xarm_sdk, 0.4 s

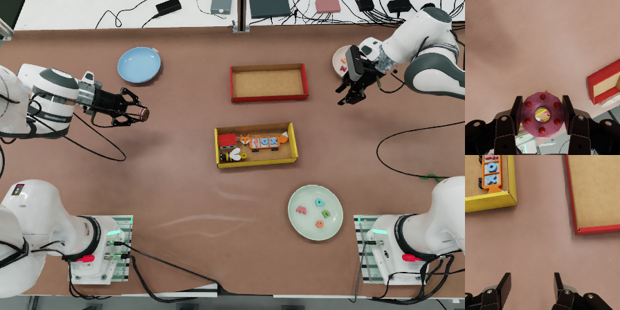R 491 -367 141, -8 35 -93, 99 -5 -11, 56. L 432 380 141, 8 -66 -75, 87 -33 38, 47. Camera -12 26 938, 33 2 -94, -1 -100 -2
right.set_servo_cartesian([491.4, -367.2, 140.8, -173.6, -20.3, 84.9])
right.set_gripper_position(533)
left.set_servo_cartesian([432.1, 380.2, 140.9, 153.5, 32.9, 54.1])
left.set_gripper_position(453)

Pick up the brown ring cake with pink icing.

right.set_servo_cartesian([487.7, -475.8, 147.2, -173.7, -22.3, 83.4])
right.set_gripper_position(538)
left.set_servo_cartesian([357.9, 360.6, 94.6, 179.4, 42.0, 88.1])
left.set_gripper_position(73)
